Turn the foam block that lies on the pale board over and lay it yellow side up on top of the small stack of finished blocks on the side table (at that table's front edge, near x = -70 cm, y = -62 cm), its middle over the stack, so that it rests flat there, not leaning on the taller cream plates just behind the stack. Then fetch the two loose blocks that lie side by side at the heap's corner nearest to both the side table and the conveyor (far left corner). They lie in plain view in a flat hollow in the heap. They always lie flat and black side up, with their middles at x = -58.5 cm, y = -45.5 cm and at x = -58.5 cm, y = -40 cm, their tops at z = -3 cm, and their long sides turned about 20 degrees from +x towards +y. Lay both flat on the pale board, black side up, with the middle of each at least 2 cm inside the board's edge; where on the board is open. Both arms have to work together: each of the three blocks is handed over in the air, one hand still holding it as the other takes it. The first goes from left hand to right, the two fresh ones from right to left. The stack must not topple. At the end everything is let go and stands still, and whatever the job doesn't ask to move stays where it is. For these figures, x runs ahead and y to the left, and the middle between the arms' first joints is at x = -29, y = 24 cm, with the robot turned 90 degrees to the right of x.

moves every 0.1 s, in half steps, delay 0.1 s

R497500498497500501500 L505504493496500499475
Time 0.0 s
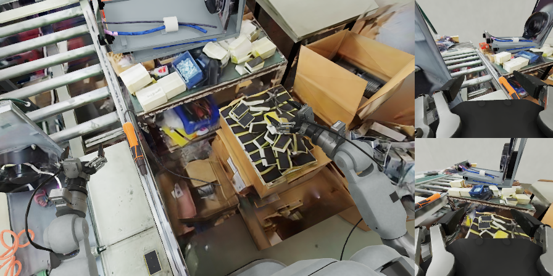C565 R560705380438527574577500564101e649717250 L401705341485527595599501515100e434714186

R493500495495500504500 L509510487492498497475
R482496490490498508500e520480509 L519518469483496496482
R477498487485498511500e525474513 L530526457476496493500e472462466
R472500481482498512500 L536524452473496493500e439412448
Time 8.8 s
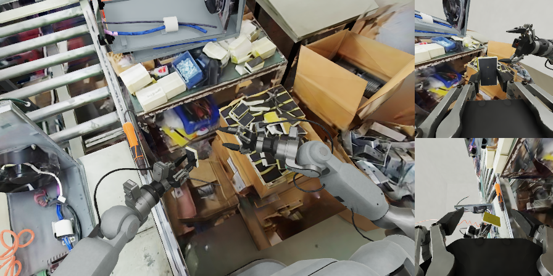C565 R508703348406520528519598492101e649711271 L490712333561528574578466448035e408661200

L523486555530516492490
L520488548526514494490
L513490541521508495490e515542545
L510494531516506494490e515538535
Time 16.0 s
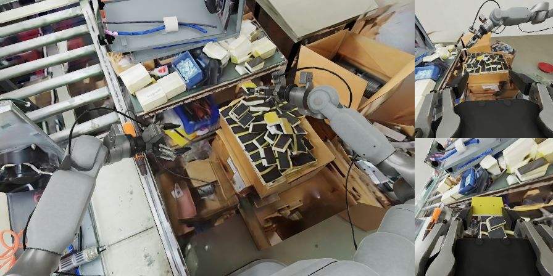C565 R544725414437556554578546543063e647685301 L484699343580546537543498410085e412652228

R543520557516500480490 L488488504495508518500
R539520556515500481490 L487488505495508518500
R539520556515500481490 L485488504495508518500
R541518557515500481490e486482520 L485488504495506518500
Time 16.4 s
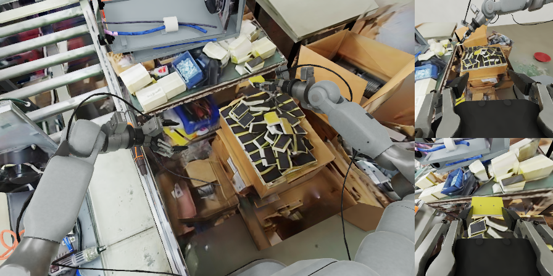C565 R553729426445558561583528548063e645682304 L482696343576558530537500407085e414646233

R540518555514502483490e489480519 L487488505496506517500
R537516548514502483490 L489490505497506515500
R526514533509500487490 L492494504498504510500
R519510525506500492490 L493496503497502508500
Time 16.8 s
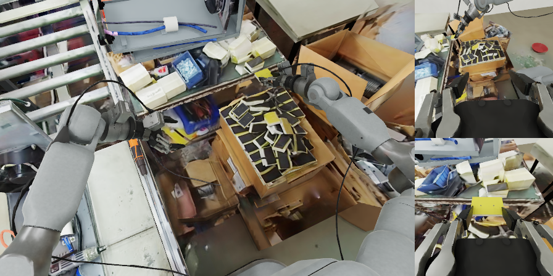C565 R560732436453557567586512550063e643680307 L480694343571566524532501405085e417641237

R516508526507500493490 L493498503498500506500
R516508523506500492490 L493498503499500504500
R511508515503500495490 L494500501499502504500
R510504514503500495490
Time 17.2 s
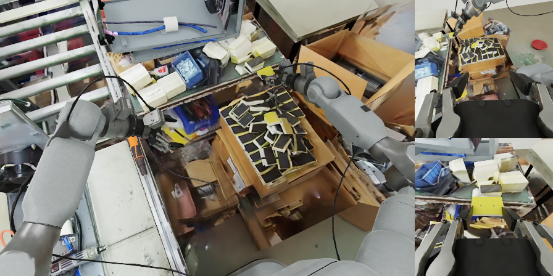C565 R563733441456557569586505551063e641680309 L480694344569569522530501405085e417639238

R508504510e498486506 L498498503
R506502509502500497490e498484506 L496498502498500503500
R509502511503500495490 L496498502
R512506511503500495490
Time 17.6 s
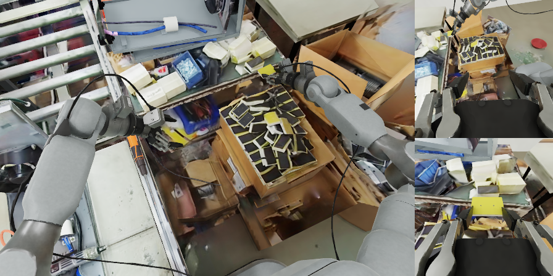C565 R565734443458557571586501551063e640678310 L479694344568570522530500405085e418638239

R506504509 L498500499501500503500
Le504486501
Le503486502
hold
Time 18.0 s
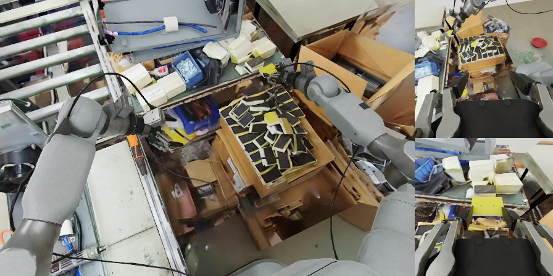C565 R566734444459556571586499551063e640678310 L479693344567571522530501405085e418637239

hold
hold
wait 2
R488500514
R478500528
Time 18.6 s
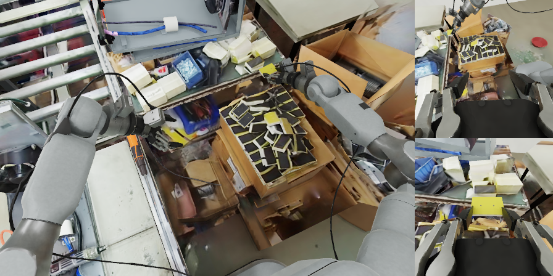C565 R566734445458556571586499551063e638678311 L479693344567571522530501405085e419636239

R466502545
R472504551
R484502537
R492502533500500500490
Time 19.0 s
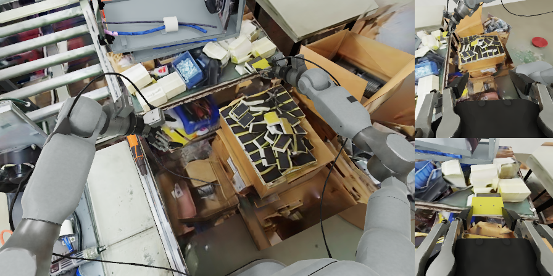C565 R558735453458556571586499552063e629679317 L479693344567571522530501405085e419636239

R490504532
R487504530
R490502525
R497502518
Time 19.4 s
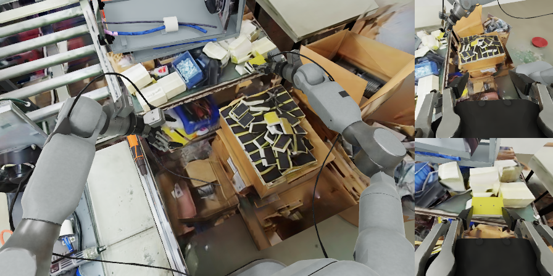C565 R555735458457556571585500552063e621679321 L479693344567571522530501405085e419636239

R499506512
R500510510
R496512509
R498510510
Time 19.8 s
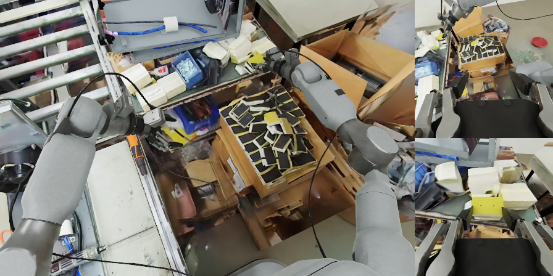C565 R554737461457556571585499552063e616679322 L479693344567571522530501405085e419636239

R498510510
R500508507
R502504504500500500524
R502502501500500500524
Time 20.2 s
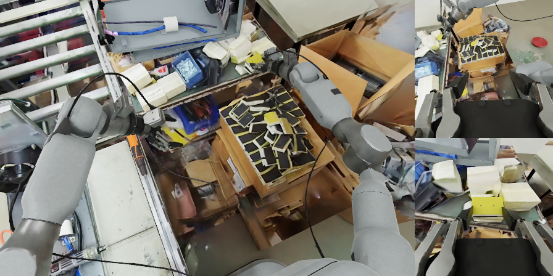C565 R553738462457556571585500552066e613679323 L479693344567571522530501405085e419636239

R502500501500500500518
R500500500500500500505
hold
hold
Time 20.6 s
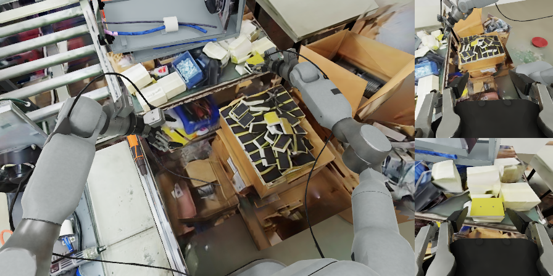C565 R553738462457556571585499552086e614679323 L479693344567571522530501405085e419636239

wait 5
R505494489
R512486479
R512482458498498499500
R507482441497496498500
R493494429493492495500
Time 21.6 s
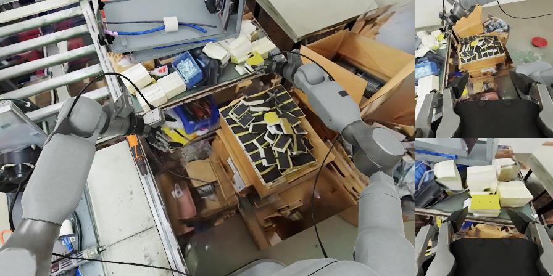C565 R557736457458557571586499551086e622679320 L479693344567571522530501405085e419636239

R482504427492490494500
R479510429492490494500
R481512429492492494500
R484514428492492494500
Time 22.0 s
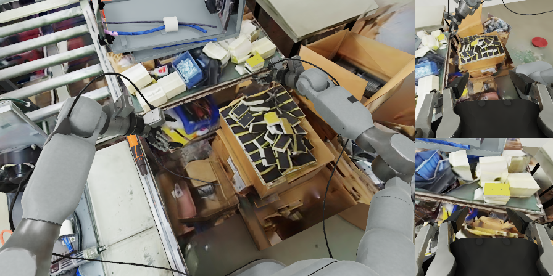C565 R556737443458563565583498556086e633678315 L479693344567571522530501405085e419636239

R482514427492492494500
R485514431492492494500
R483512430492492494500e528474488
R486514429492492494500e528470488
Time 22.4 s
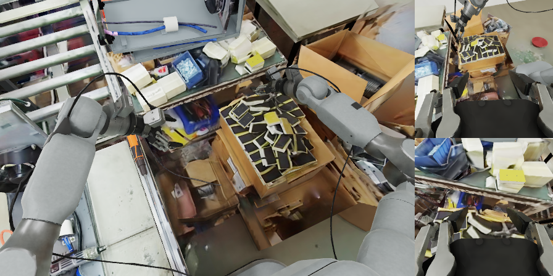C565 R554739430457568559580498560086e639677311 L479693344567571522530501405085e419636239

R487514430493492493500
R487514430492492494500
R486514429492492494500
R489520432490492493500
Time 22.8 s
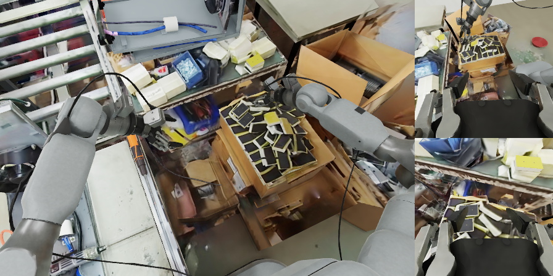C565 R552742416458573554577498563086e644672309 L479693344567571522530501405085e419636239

R487524430492492494500e516478491
R493526437493494495500e515474493
R497526444493494495500
R494518459495496497500
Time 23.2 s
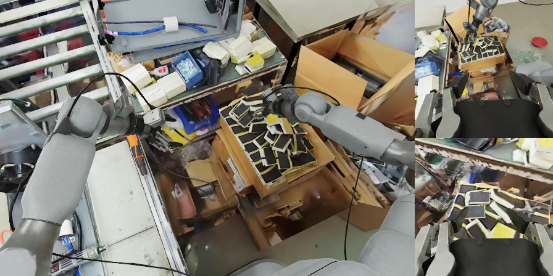C565 R550747403459578548574499567086e647669307 L479693344567571522530501405085e419636239

R497514469495496497500
R497516469
R500514476e504482501
R499514477497498498500e502478504
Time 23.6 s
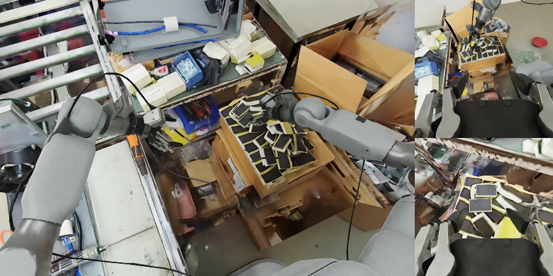C565 R549750397459579545573499568086e649669306 L479693344567571522530501405085e419636239

R500508483
R500504490
R499506487
R499506487498498499500
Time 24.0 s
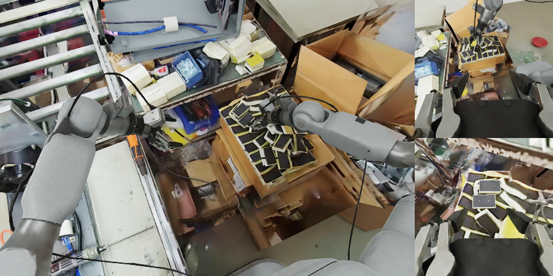C565 R549751394459580544572499569086e649666306 L479693344567571522530501405085e419636239

R499510484e499482504
R501506491e498478506
R502502497
hold
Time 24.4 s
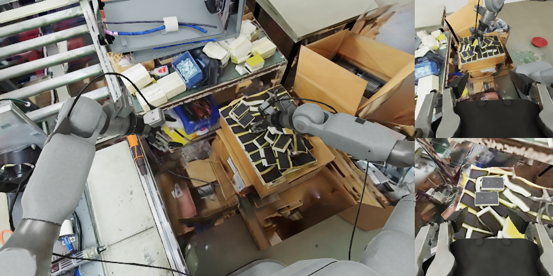C565 R549753392459581543572499570086e649664306 L479693344567571522530501405085e419636239

hold
hold
R495506504
R493514507498498499500
R487530515
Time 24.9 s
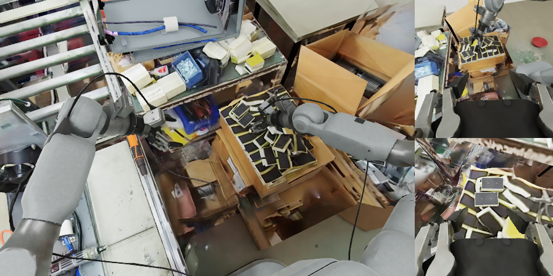C565 R548753393459581543571499570086e648664307 L479693344567571522530501405085e419636239

R485542521500496500500
R486542520
R493538517e472496522
R494524513e477490518
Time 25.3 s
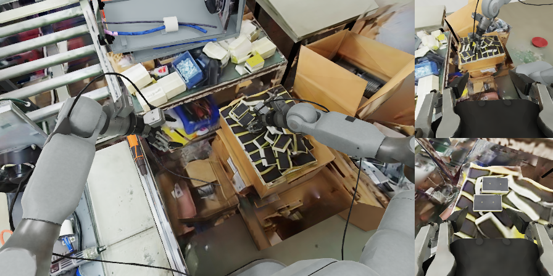C565 R545760396458581541570500572086e644666311 L479693344567571522530501405085e419636239

R499514509
R501504506501500498469
R500502500498500499469
R500500500500500500478
